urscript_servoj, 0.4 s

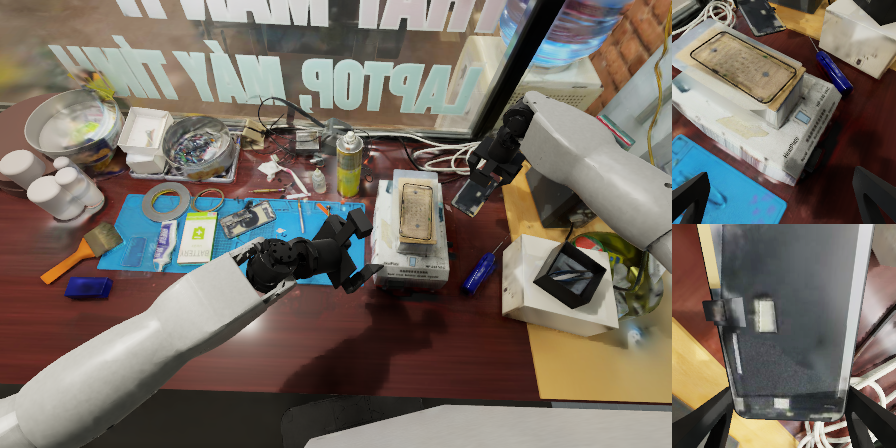R joints -28 -49 35 76 38 26 82, 585 -436 120, -2 0 -100, 80 60 -2, 67. L joints 30 46 -66 -117 38 32 13, 413 -63 228, 21 -80 -57, -96 -26 1, 89. Torso joints -189. Base. Head -12 62. Camera 170 47 818, 46 -10 -88, -21 -98 0
servoj([-0.4840, -0.8511, 0.6179, 1.3237, 0.6702, 0.4478, 1.4232]) # right
rq_move(66) # right
servoj([0.5159, 0.7967, -1.1466, -2.0480, 0.6546, 0.5528, 0.2305]) # left
rq_move(4) # left
set_torso([-0.189])
set_base([0.000, 0.000, 0.0000])
set_head([-0.2138, 1.0812])

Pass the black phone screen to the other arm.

servoj([-0.5170, -0.9177, 0.6479, 1.4277, 0.5760, 0.3738, 1.4813]) # right
rq_move(182) # right
servoj([0.5189, 0.7874, -1.1466, -2.0423, 0.6546, 0.5569, 0.2304]) # left
rq_move(0) # left
set_base([0.000, 0.000, 0.0006])
